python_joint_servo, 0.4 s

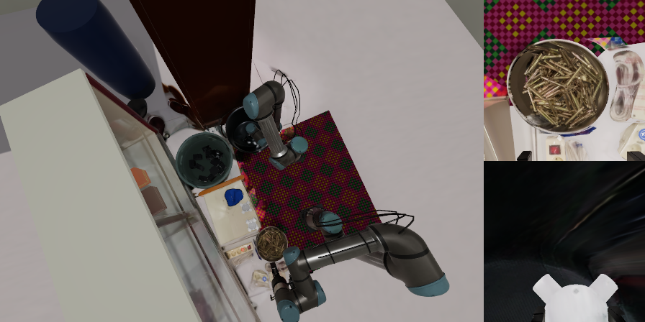R joints 21 -47 148 -184 -108 -64, 147 -491 36, -33 2 -94, 6 100 0, 51. L joints 95 -97 114 -104 -94 6, 401 400 416, -4 -6 -100, 1 100 -6, 76. Camera 450 -31 1459, -6 -21 -98, -95 30 -1
right.servo_j([0.365, -0.814, 2.587, -3.208, -1.878, -1.121])
right.gripper.move(0.051)
left.servo_j([1.655, -1.693, 1.981, -1.815, -1.633, 0.100])
left.gripper.move(0.076)

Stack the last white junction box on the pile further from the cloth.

right.servo_j([0.526, -1.251, 2.556, -2.676, -1.860, -1.091])
right.gripper.move(0.011)
left.servo_j([1.525, -1.789, 2.083, -1.922, -1.661, 0.064])
